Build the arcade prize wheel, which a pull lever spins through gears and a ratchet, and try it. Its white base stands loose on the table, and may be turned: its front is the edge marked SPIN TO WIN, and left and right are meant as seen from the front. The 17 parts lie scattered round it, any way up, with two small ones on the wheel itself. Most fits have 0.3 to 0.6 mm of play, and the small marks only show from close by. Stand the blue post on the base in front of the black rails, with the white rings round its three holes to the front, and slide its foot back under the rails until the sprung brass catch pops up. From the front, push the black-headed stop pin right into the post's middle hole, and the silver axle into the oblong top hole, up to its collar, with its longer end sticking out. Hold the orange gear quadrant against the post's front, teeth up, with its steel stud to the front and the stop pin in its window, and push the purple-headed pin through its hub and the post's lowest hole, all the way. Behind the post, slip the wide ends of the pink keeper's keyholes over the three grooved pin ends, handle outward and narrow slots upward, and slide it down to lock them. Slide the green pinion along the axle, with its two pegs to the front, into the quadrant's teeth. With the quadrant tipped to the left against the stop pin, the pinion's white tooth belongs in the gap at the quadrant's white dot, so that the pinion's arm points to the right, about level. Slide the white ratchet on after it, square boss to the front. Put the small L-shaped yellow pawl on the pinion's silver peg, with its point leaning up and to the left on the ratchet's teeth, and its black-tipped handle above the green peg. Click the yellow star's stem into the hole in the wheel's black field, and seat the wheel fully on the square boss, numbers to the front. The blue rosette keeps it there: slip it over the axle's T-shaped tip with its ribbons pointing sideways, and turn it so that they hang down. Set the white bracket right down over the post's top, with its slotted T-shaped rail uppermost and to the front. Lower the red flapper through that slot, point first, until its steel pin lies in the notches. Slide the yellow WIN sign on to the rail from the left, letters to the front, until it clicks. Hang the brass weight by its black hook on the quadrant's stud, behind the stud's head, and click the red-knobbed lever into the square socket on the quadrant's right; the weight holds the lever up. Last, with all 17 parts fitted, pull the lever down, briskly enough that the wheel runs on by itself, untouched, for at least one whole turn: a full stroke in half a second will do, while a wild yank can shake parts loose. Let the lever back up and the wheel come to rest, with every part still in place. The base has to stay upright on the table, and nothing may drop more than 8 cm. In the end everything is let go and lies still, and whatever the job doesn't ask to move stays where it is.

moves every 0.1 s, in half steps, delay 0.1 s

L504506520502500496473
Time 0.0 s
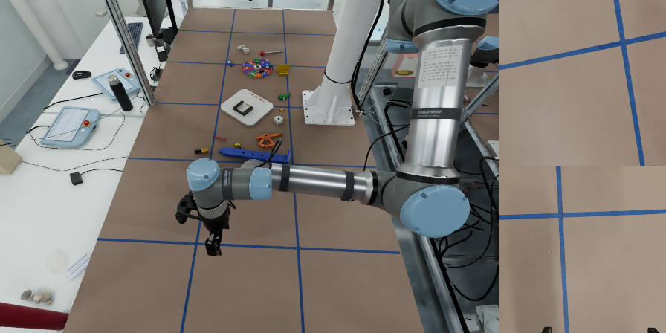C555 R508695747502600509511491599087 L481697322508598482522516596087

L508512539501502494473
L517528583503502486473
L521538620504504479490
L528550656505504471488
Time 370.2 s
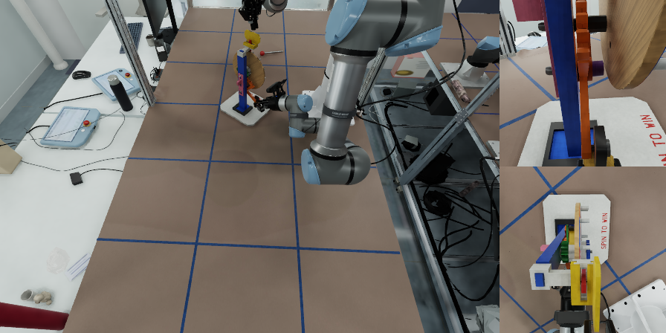C555 R509640540521596482564501577017 L512730520434550556566503575027

L492500505
L494504503
L496508502
L498512500
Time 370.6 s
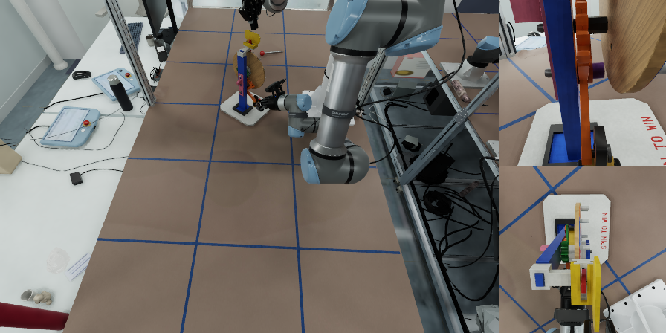C555 R509640540521596482564501577017 L511730521434550556566503575027

L500514500
L500514500
L500514500
L500510500
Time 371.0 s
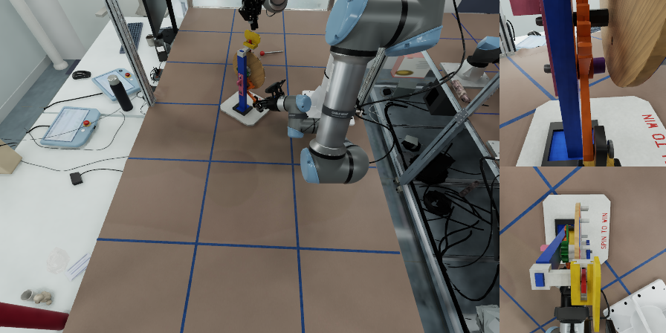C555 R509640540521596482564501577017 L511731521434550556566503575027

L502508500
L502504500
hold
hold
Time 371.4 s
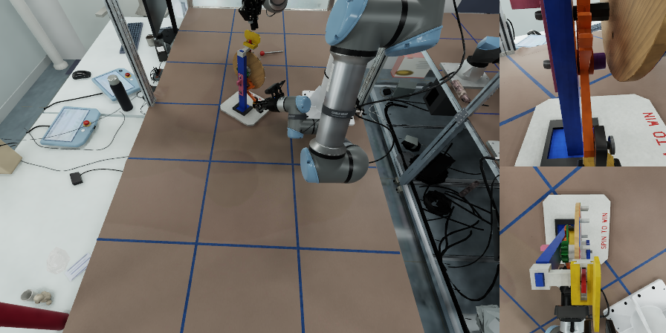C555 R509640540521596482564501577017 L511732521434550556566503575027

hold
L502500500500500500514
L502500500500500500512
L502500500500500500512
L502500500500500500512
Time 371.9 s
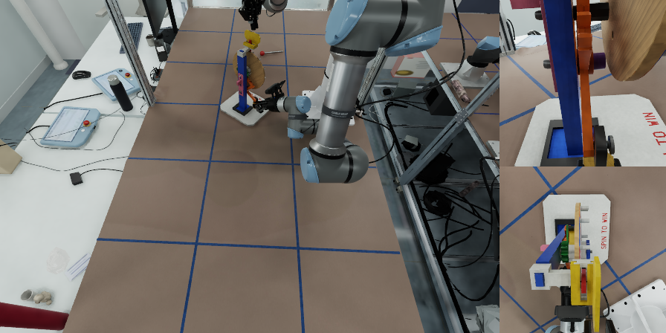C555 R509640540521596482564501577017 L511732521434550556566503575030

L500500500500500500507
hold
L511492491
L520484482
L533474470
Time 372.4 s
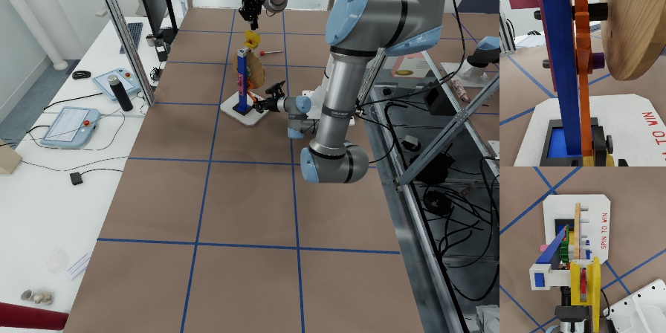C555 R509640540521596482564501577017 L511732521434550556566503575039

L542468463
L541468466
L537472468
L526480477
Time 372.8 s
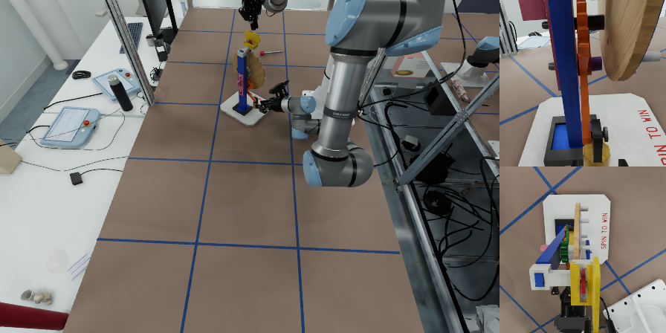C555 R509640540521596482564501577017 L516729517434550556566503575039

L515488486
L507494491
L504498496
hold
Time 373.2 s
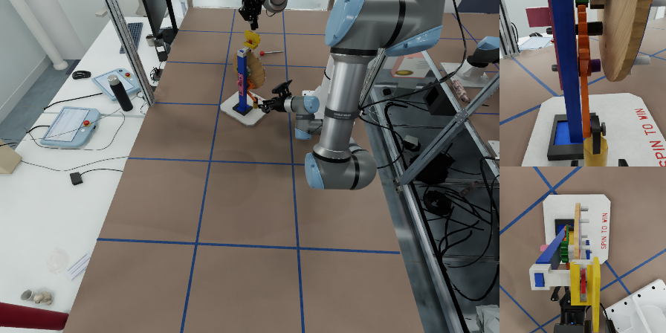C555 R509640540521596482564501577017 L518727515434550556566503575039

hold
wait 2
R506498515498492500512
R513494531498486502512
R524490554498474504512
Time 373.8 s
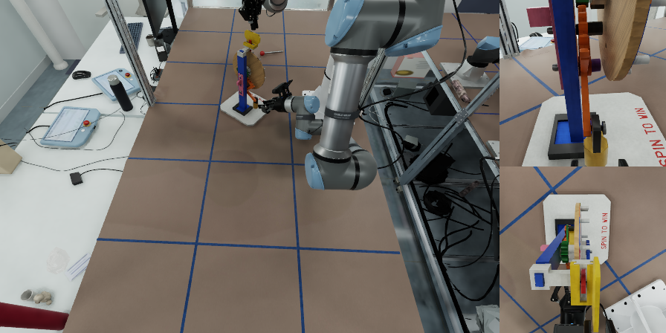C555 R510640540521596482563501578017 L518727515434550556566503575039

R530488573496468504512
R533510601498460504506
R535532623498456504500
R535564643500456502500
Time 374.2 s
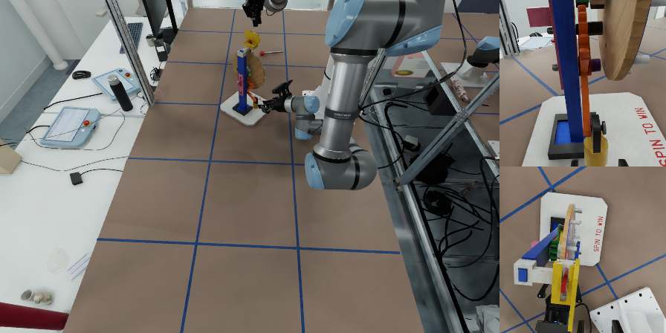C555 R513640548521596484553503585029 L518727515434550556566503575039

R533588657502458500500
R529608666504460498500
R528622670504462496500
R524632672503464494500
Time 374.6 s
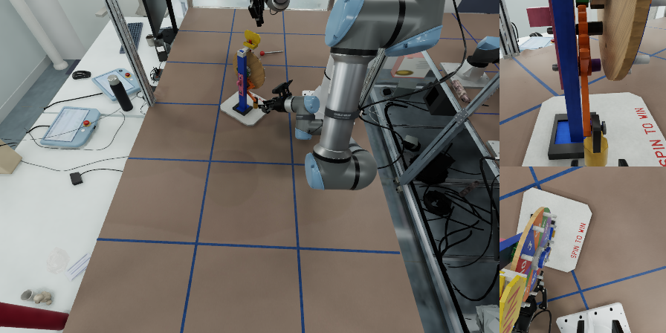C555 R517650566524596488537502593029 L518727515434550556566503575039

R524638670503466494500
R522642671503466492500
R522644669503468492500
R520646669503468492500
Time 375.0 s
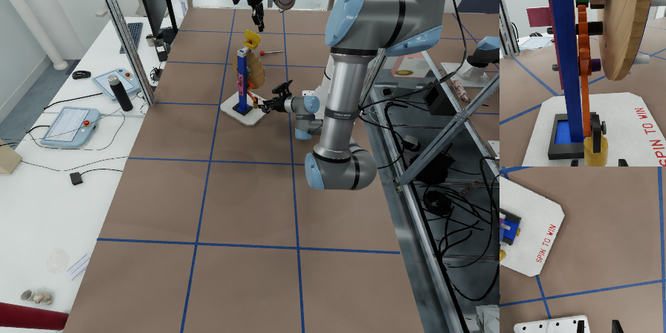C555 R520666586528596494523500597029 L518727515434550556566503575039

R520646669503468490500
R520648669503468490500
R520648669503470490500
R520650669501470488500
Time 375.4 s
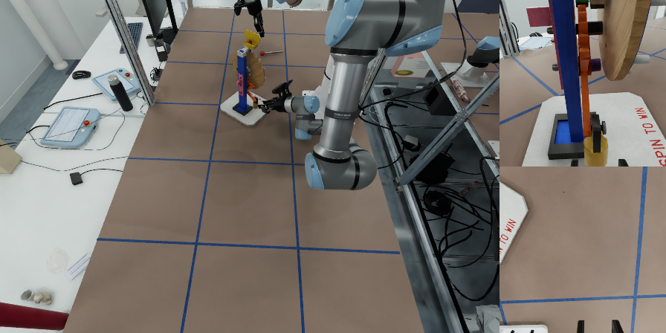C555 R522684605532595499509498600029 L518727515434550556566503575039

R522650669501470488500
R522650669501470488500
R522650669499470488500
R522648669499470486500
